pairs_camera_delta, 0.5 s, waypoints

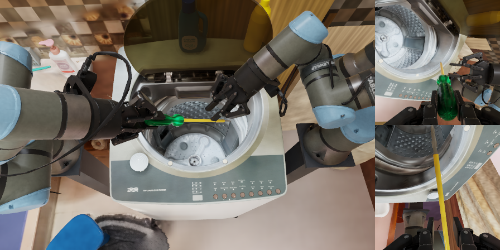R 70 -35 693, -63 59 51, 39 80 -45, 32. L -72 -11 564, 64 0 77, 57 -68 -47, 27. Camera 824, -2 -40 -92

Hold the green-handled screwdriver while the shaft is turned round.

R: position x=-1 y=-18 z=-22 rotation rx=-21.3 ry=+19.9 rz=+16.2 grip=+1 | L: position x=+0 y=+0 z=+0 grip=-27
